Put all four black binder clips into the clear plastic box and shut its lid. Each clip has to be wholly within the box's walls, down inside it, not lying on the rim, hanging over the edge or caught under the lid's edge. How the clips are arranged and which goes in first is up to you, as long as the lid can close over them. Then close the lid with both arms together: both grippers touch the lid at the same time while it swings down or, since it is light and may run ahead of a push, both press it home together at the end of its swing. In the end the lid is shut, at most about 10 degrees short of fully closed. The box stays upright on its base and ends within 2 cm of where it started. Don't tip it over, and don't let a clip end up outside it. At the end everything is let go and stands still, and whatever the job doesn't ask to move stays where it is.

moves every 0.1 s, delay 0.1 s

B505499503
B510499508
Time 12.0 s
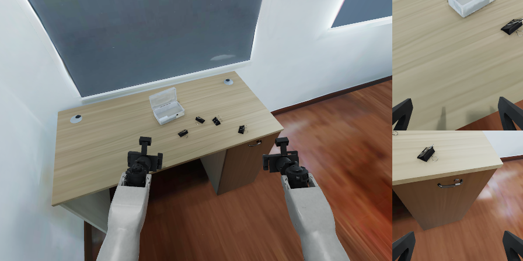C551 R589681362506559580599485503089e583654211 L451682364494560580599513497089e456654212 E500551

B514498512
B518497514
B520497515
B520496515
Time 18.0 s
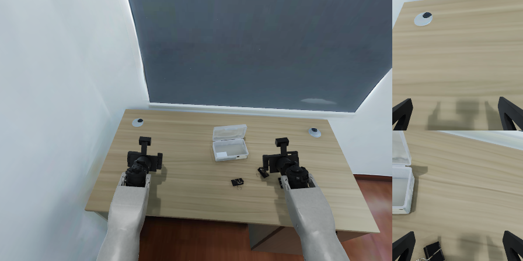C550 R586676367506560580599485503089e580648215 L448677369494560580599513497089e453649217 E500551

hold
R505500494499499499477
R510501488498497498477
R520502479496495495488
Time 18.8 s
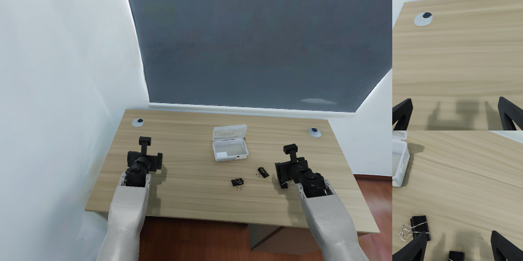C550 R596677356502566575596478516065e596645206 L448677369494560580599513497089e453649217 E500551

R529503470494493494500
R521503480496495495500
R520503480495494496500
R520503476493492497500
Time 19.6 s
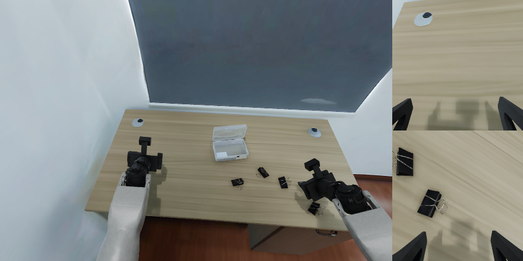C550 R612680336493580560588477541065e624632195 L448677369494560580599513497089e453649217 E500551

R524500480491493498500
R523502475488491500500
R518503479489492500500
R525501480490492499500
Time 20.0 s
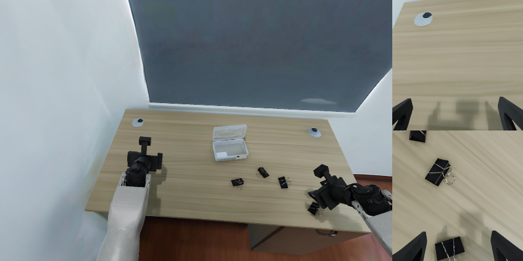C550 R620680327487587547583483553065e638621195 L448677369494560580599513497089e453649217 E500551

R523502479489491501500
R520503479490492501500
R521503484492494499500
R514503486494494501500
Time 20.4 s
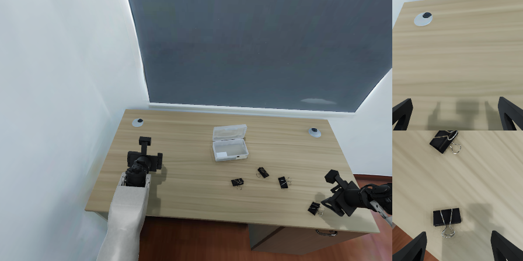C550 R628681321482592535578492562065e648611196 L448677369494560580599513497089e453649217 E500551

R511505485494494502500
R511503488495495501500e516481504
R509506493496497500500e512487506
R505507497497497500500
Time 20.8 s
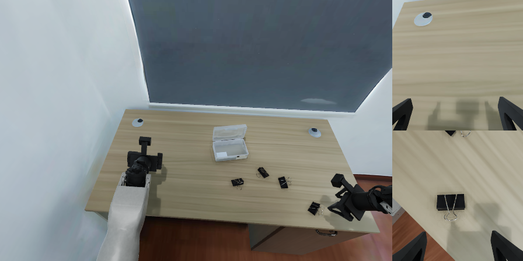C550 R631682316478594527573498568065e653606197 L448677369494560580599513497089e453649217 E500551

R502507499
R501506499499499500500
R500506501
R499506502
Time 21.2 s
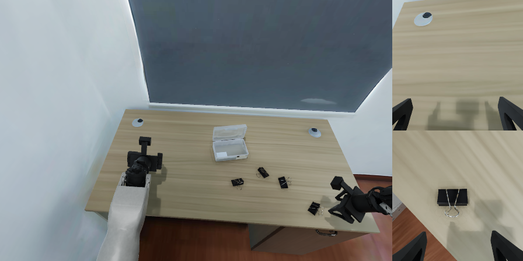C550 R631685315477594525572500569065e654604198 L448677369494560580599513497089e453649217 E500551

R499504502
R500501502
hold
hold
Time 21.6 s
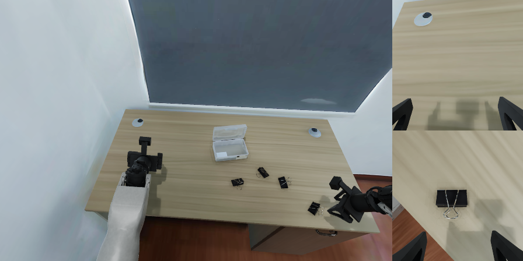C550 R631686316477594525572500569065e654605199 L448677369494560580599513497089e453649217 E500551

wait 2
R497508500
R495515500
R491524501
R490525503500500501500
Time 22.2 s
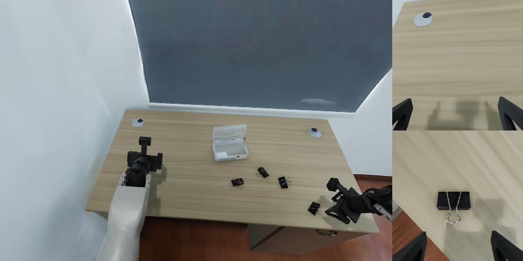C550 R629691315477594524572500570065e652608200 L448677369494560580599513497089e453649217 E500551

R492522504
R496512505
R498510506
R498510505
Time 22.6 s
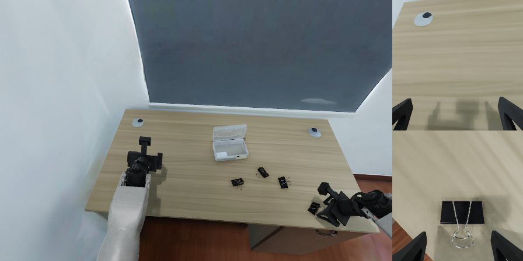C550 R626698316476594524572501570065e649612201 L448677369494560580599513497089e453649217 E500551

R498510504
R497509503
R498508503
R499506504
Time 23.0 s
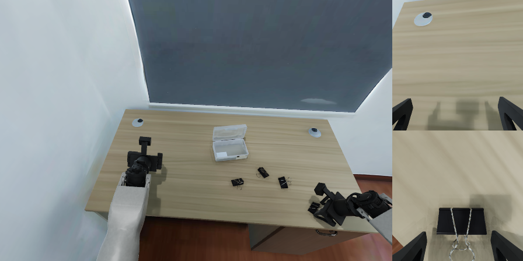C550 R625702317476594524572501570065e647614203 L448677369494560580599513497089e453649217 E500551

R499506504
R499506503
R499504502
R500502502
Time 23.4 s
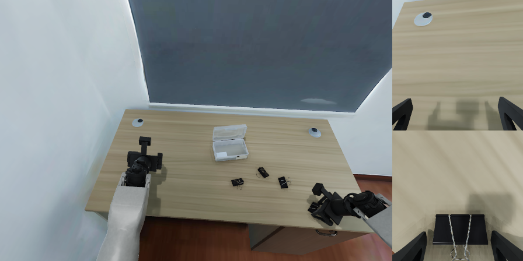C550 R625704318476594524572501570065e646615203 L448677369494560580599513497089e453649217 E500551

hold
hold
hold
hold
R500500500500500500476
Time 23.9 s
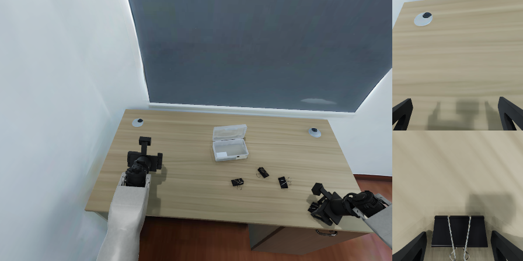C550 R625705318476594524572501570065e646616204 L448677369494560580599513497089e453649217 E500551

R500500500500500500476
R500500500500500500487
R500500500500500500492
R500500500500500500492
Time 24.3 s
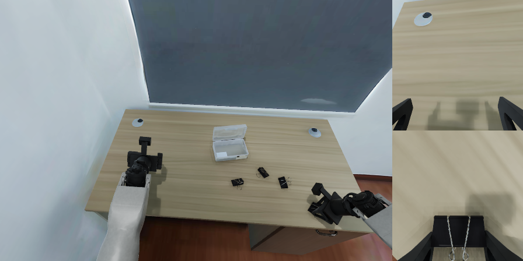C550 R625705318476594524572501570049e646615203 L448677369494560580599513497089e453649217 E500551

R500500500500500500492
R500494500
R500487500
R500474500
R500463500
R492463506500497500490
R485468511501494499490
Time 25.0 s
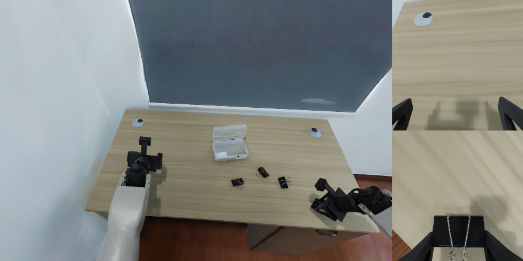C550 R624693320476594525572499570049e649613204 L448677369494560580599513497089e453649217 E500551

R475480517501492500490
R470486523502492500490
R470489526503492500490
R483490519502495499490
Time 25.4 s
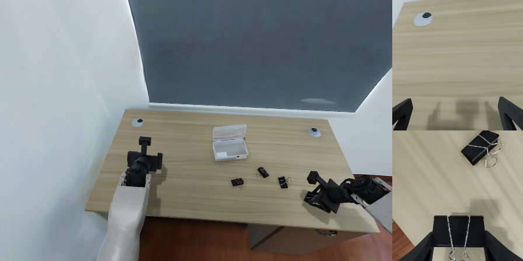C550 R613688326474594523563498578049e650612210 L448677369494560580599513497089e453649217 E500551

R482492518502495500490
R477493520502494500490
R468494523502492500490
R477492520503495500490
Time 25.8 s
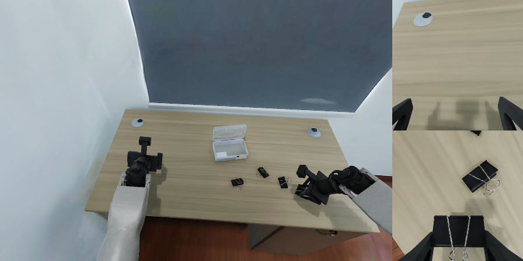C550 R605687332473594523557496582049e648614217 L448677369494560580599513497089e453649217 E500551

R479490521503495500490
R477493521503493500490
R469493524502491500490
R478492520502495501490
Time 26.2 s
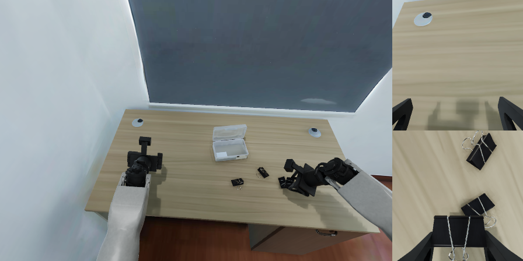C550 R595685340472593523548493587049e645617225 L448677369494560580599513497089e453649217 E500551

R478491521503495501490
R476494521503493500490
R471496522502492499490
R476492519502494501490
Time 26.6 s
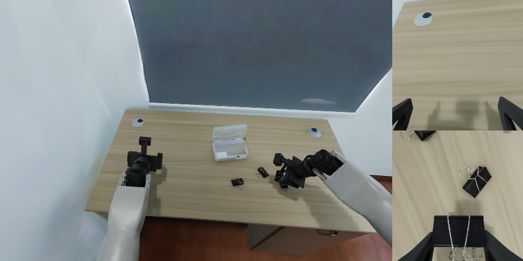C550 R586685347470593523541491591049e641619233 L448677369494560580599513497089e453649217 E500551

R477492520503494501490
R475495522503493500490
R471497523503493499490
R475495518502495501490
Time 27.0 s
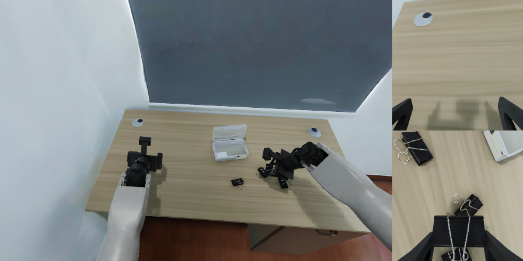C550 R577684355469592524532487594049e636621242 L448677369494560580599513497089e453649217 E500551

R476494518502494501490
R474496520503493500490
R471497525503492499490
R475495518502495501490
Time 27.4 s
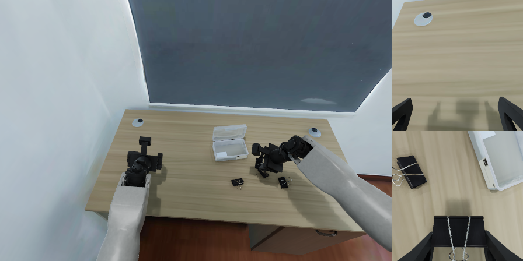C550 R568683362467591524524484596049e630623250 L448677369494560580599513497089e453649217 E500551

R475494518502494501490
R474495521503493500490
R471498523503492499490
R475495518502495501490
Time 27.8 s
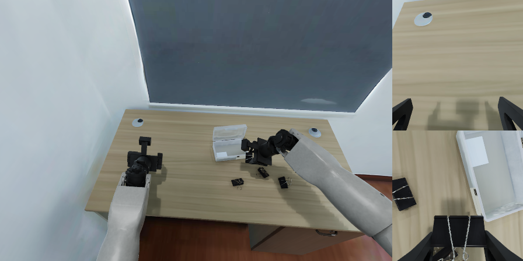C550 R558683369465591524515480597049e623623258 L448677369494560580599513497089e453649217 E500551

R475494517502495501490
R474496519503493500490
R471498523503492499490
R476496517502495500490
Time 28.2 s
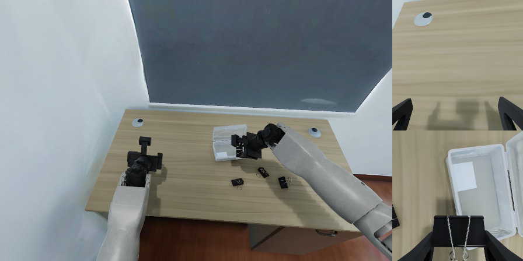C550 R549682376463590524506477597049e616623265 L448677369494560580599513497089e453649217 E500551

R477496516502495500490
R478498515502494500490
R481501515502495500490
R481498513502496501490
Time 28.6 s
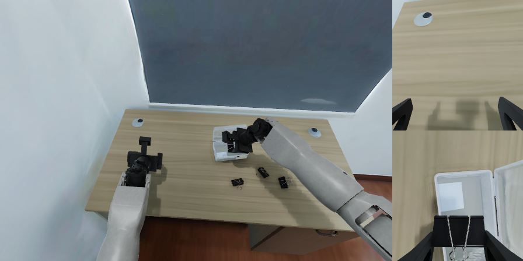C550 R541682382462589524499474597049e609623272 L448677369494560580599513497089e453649217 E500551

R488499508
R491502506
R494505505500499499490
R494507504
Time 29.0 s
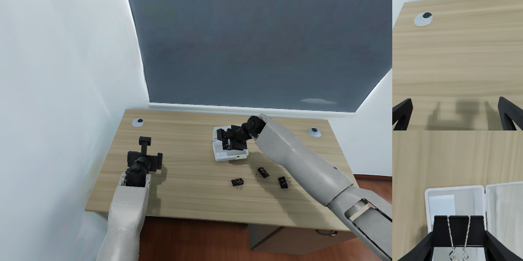C550 R536682385461589524496473596049e605623275 L448677369494560580599513497089e453649217 E500551

R493504504
R493503505501499501490
R495501504
R497504502
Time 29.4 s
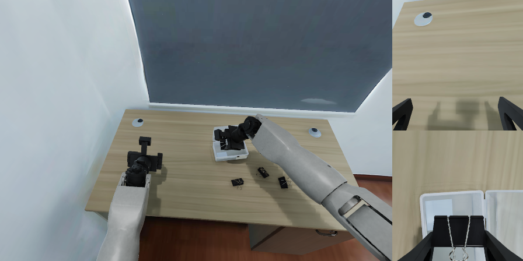C550 R534684386460589524495472596049e603623276 L448677369494560580599513497089e453649217 E500551

R498505501
R498504501
R498501500
hold
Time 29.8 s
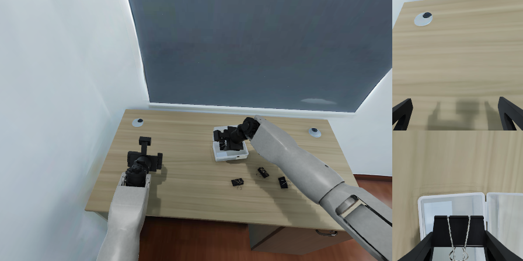C550 R533685386460589524495472596049e601623276 L448677369494560580599513497089e453649217 E500551

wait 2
R499505501
R498511501
R496520502
R494525503
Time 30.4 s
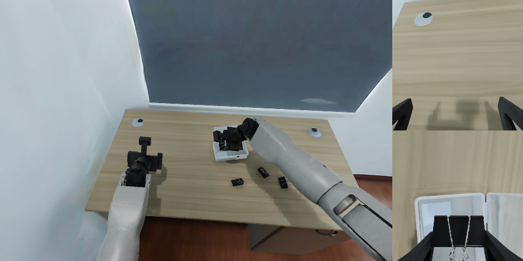C550 R533688387460588524495472596049e600623277 L448677369494560580599513497089e453649217 E500551

R495518502
R494514502
R494512504
R494512506
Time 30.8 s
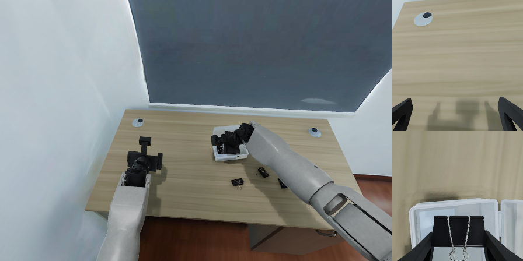C550 R531696388460589524495472596049e595624278 L448677369494560580599513497089e453649217 E500551

R495508502
R496507501
R498507502
R497507503
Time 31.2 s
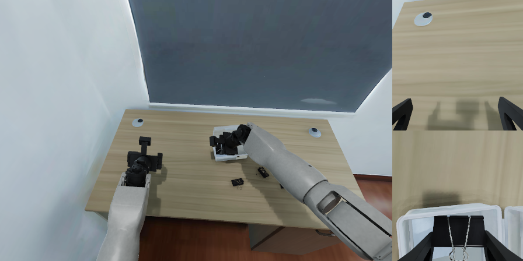C550 R530699389460589524495472596049e592624279 L448677369494560580599513497089e453649217 E500551

R497507502
R497505501
R497504501
R498504501
